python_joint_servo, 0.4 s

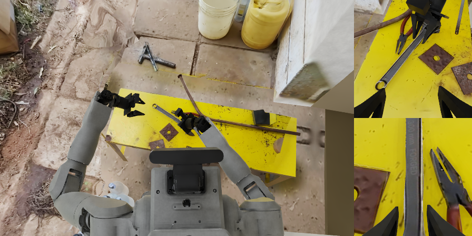R joints -8 -21 33 96 2 -49 31, 526 4 19, 36 51 -78, 80 -59 -1, 34. L joints 19 43 -24 -90 8 11 78, 551 202 164, 0 -78 -62, -100 1 -1, 61. Camera -1 21 1383, 38 0 -93, -1 -100 -1
right.servo_j([-0.135, -0.365, 0.585, 1.678, 0.032, -0.853, 0.539])
right.gripper.move(0.034)
left.servo_j([0.328, 0.747, -0.416, -1.577, 0.137, 0.192, 1.360])
left.gripper.move(0.061)

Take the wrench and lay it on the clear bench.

right.servo_j([-0.318, -0.448, 0.704, 1.682, 0.037, -0.798, 0.777])
right.gripper.move(0.000)
left.servo_j([0.330, 0.726, -0.429, -1.580, 0.122, 0.205, 1.342])
left.gripper.move(0.060)
